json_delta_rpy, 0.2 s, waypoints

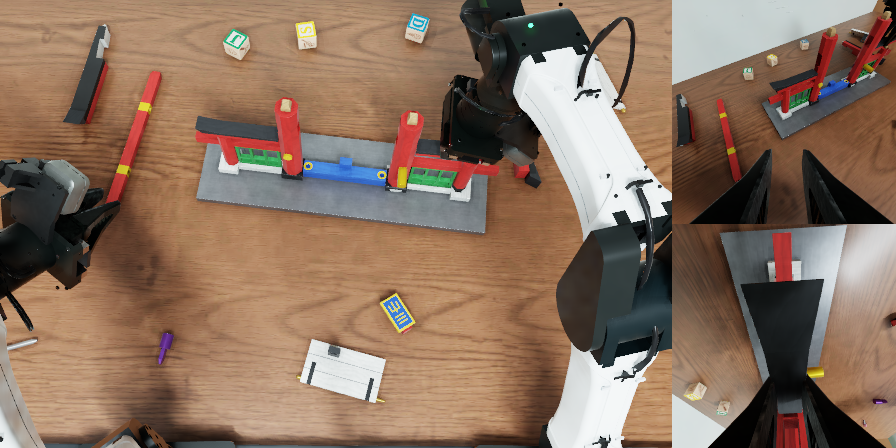R 404 -119 142, 3 21 -98, -99 11 -1, 19. L 288 293 219, 70 -52 -50, -59 -80 0, 26. Camera 31 37 885, 33 -1 -94, 1 -100 1

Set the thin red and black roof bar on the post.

{"right": {"position": {"x": -0.2, "y": 0.6, "z": -2.3}, "rotation": {"roll": 0.3, "pitch": 0.2, "yaw": 0.0}, "grip": 0.09}, "left": {"position": {"x": -0.2, "y": 0.1, "z": -0.6}, "rotation": {"roll": -0.1, "pitch": -0.1, "yaw": -0.1}}}
